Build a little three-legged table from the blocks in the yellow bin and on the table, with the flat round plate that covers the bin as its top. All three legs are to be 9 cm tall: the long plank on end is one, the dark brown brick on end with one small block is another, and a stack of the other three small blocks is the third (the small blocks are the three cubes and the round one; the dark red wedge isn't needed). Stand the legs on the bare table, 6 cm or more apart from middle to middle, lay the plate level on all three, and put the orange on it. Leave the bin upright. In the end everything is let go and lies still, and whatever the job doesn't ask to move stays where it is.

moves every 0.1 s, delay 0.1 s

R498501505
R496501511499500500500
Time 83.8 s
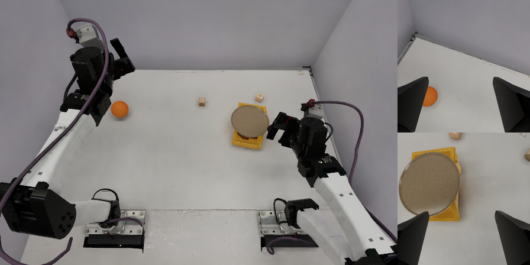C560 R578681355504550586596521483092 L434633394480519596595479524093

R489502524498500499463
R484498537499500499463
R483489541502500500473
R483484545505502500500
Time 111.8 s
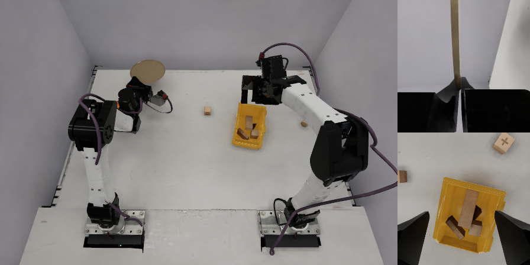C560 R558685389489580559599509506091 L433688428511508599499600492005

R498496466497486495500 L473468494507493500497
R497499471497488495500 L483469495507495500497
R496501474497489496500 L486469495507496500497
R496500477497490497500 L488469495507497500497
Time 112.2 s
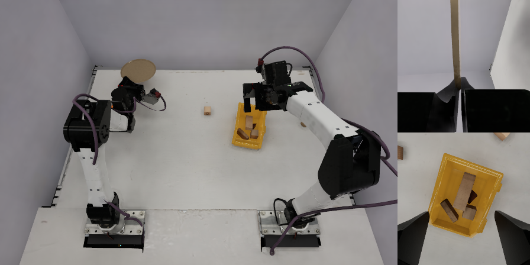C560 R560683380488581557599503516091 L425688427504508600499600492005

R496499481498491498500 L489469495508498500497
R496499485498493498500 L489468495508498500497
R495500486498493499500 L490468495508498500497
R495500486497493499500 L491468495508498500497
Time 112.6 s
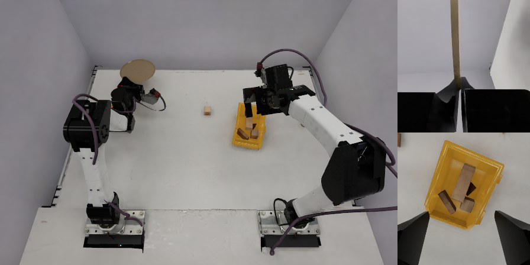C560 R560683376488582557598501520091 L424688427503508600499600492005

R496500485497493499500 L493468496508498500497
R496500485498493499500 L493468496508498500497
R495500487498494499500 L493468496508498500497
R494500490498495500500 L494469496508499500497
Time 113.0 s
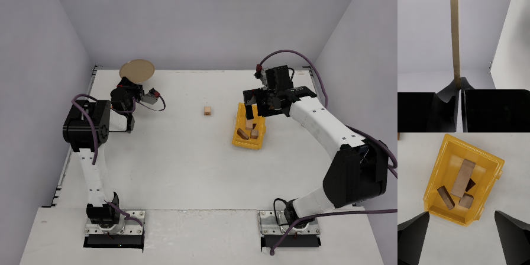C560 R561683374488582556597499522091 L424687427503507600499600493005

R493500493498495500500 L495475497507499500497
R494501494498496501500 L497485499505499500497
R494500495498496501500 L499497500
R494500495499496501500 L501504500
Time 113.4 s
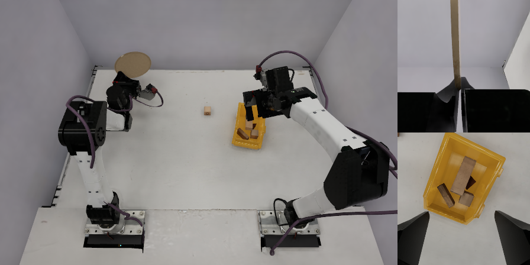C560 R561683373488583555597499523091 L422679426501500600499600500005

R495500495499496501500 L501506500
R496500497 L501506500
R498500498 L501506500
L501506500
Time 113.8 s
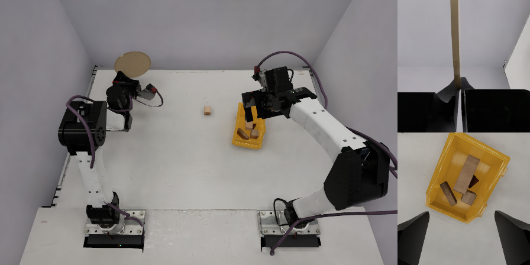C560 R559683372486583554597500526091 L422679426501500600499600500005

L501506500
L501505500
L500505501
L500505501
L500505501
L500504501
L500504501
L500504501
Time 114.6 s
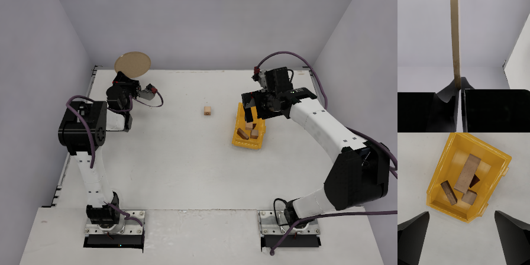C560 R559683372485583554596500527091 L422679426501500600499600500005

L501503501
hold
hold
L499498500
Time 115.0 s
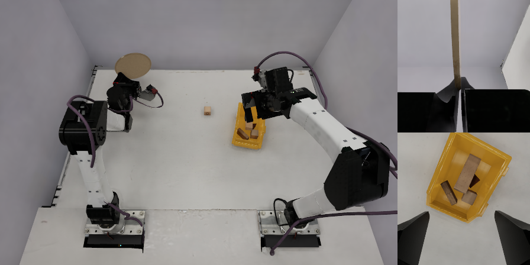C560 R559683372485583554596500527091 L422681426501501600499600499005

L499498500
L500498500
L501498500
R501501505500503500500 L500498500
R502502510499505500500
R506505524499512500464
R509508538498518500464 L501498500
R509508535498517499474 L501498500
R512509538498519499500
